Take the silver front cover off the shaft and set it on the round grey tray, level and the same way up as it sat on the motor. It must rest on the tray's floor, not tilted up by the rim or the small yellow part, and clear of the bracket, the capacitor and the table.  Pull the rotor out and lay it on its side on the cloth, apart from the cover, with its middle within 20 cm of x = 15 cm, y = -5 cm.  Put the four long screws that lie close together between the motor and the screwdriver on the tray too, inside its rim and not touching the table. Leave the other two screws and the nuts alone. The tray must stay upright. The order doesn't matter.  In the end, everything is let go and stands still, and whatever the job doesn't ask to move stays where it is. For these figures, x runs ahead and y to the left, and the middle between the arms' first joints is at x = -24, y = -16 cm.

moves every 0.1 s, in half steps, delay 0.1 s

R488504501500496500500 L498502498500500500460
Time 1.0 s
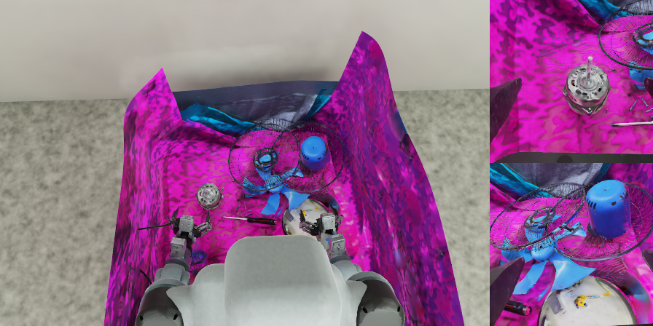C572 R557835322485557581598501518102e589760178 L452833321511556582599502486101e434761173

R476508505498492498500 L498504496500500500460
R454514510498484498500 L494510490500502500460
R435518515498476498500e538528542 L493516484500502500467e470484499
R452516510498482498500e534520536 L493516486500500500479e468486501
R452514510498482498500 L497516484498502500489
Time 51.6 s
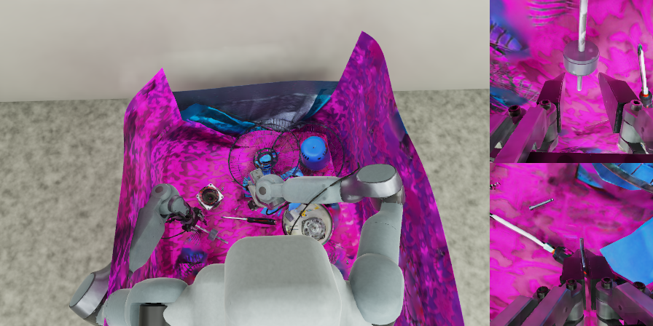C572 R507878327485599499588513546004e591751314 L458874307533593482547500588029e399776241

R541482470504462500496e521446519
R547490472504462500496e515442523
R551494474506460500496
R553498472506462498496
R551498470504462498496
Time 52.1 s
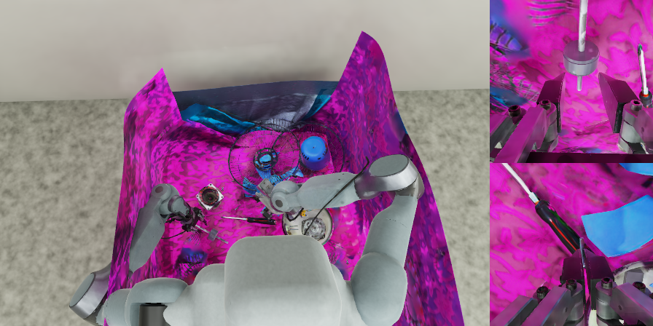C572 R519875320485599499566510575004e597740317 L458874307533593482547500588029e399776241

R549498470504462500496e499448520
R553498472504462500496e493444522
R553498474506460498496
R551504474506462498496
R547508472504464500496
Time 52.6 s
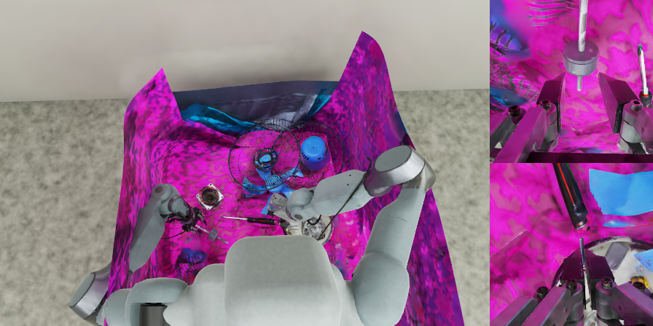C572 R532876313486599499536506593004e598730320 L458874307533593482547500588029e399776241

R547516474504464500496e487478511
R547522478506464500496e481484511
R541536480506466498496
R533542483504474498496
R518532491502484500496
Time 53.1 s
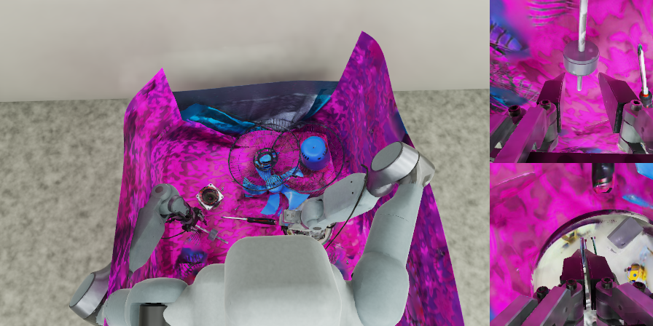C572 R542882307486599499505501600004e596727322 L458874307533593482547500588029e399776241

R512530497500492500496
R504532502
R504530500
R502524502502498500496
R502520502
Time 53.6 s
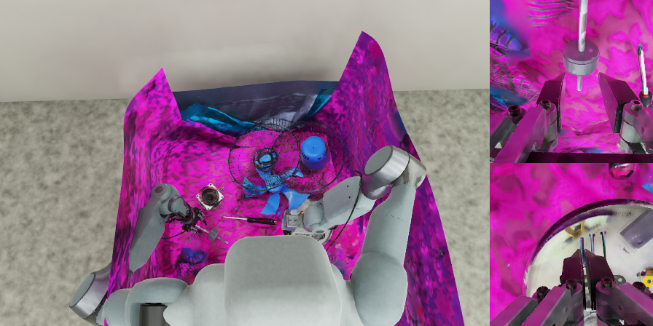C572 R545889306486599499499501600004e593733322 L458874307533593482547500588029e399776241

R500518502500496500496e502518494
R500516502
R500516504
R500516504
R498510502
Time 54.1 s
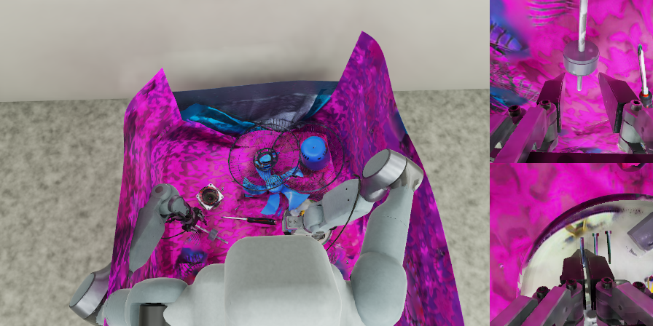C572 R546893305487599498497501600004e593736321 L458874307533593482547500588029e399776241

R496504502
R496502504
R496500504
R496500504
R496500502
R496500502
R496500502
R496500502
R496500502
R496500502
R496500502
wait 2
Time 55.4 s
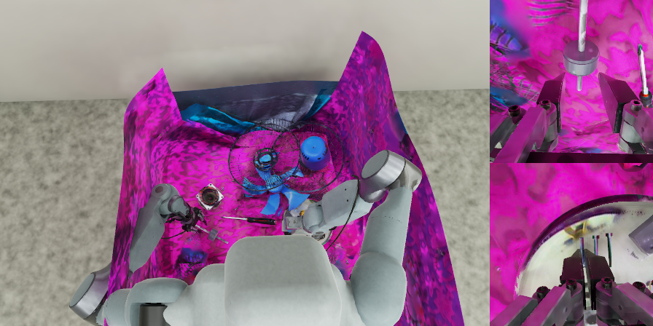C572 R545894306486599498497501600004e593737320 L458874307533593482547500588029e399776241

hold
hold
R500500500500500500514
R500500500500500500510
R500500500500500500507
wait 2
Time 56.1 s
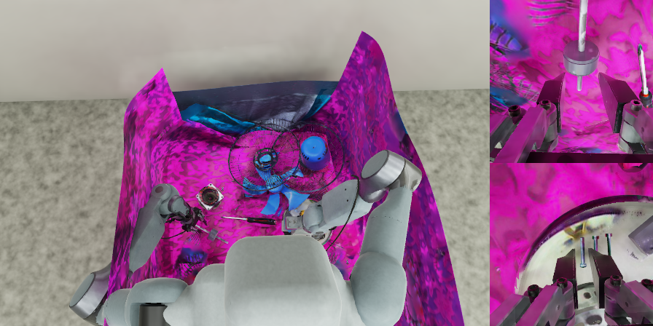C572 R545894306486599498497501600013e593737321 L458874307533593482547500588029e399776241

hold
R500488500
R500474500
R492450508502496500500
R481432511502492500500
R457430520502484500500
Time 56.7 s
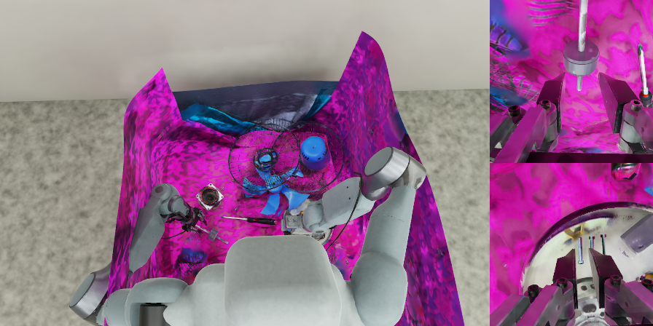C572 R544888306486599499495501600013e593732322 L458874307533593482547500588029e399776241

R439434527502476500500
R428454533504476500500
R432474535504478500500e457484516
R439484531504480500500e459494512
R438490539504482500500
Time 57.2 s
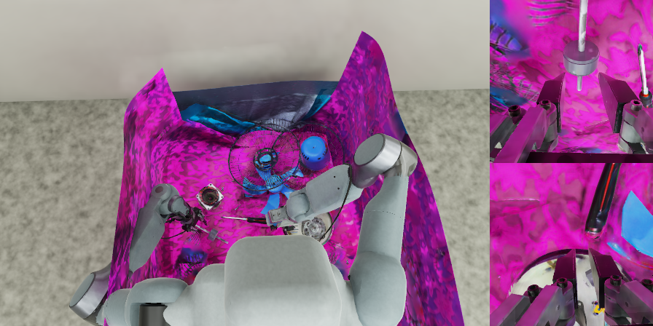C572 R528876312486599498476499597013e584723327 L458874307533593482547500588029e399776241

R436496539504480500500
R436498541506480500500
R461498528504488500500e486510501
R459502528504488500500e490518498
R451510528502484500500
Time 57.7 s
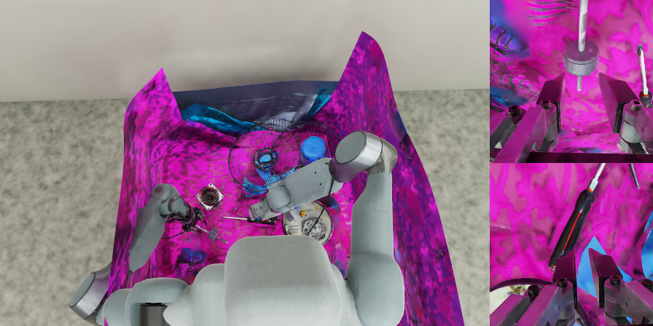C572 R514875320486599499461496592013e572724329 L458874307533593482547500588029e399776241

R432510533502480500500
R438518537504482500500
R442526535506482500500e472546491
R451528530504482500500e487554487
R465518518500492500500
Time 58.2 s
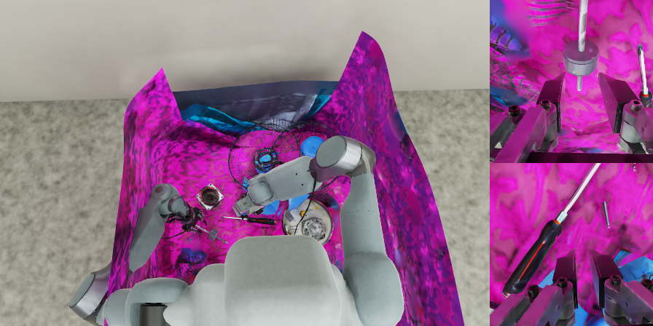C572 R498880327487599498444494582013e562731328 L458874307533593482547500588029e399776241

R473518519502492500500
R479522515502490500500e497538488
R486524509502492498500e509544486
R488520509500498500500
R488514509500496500500
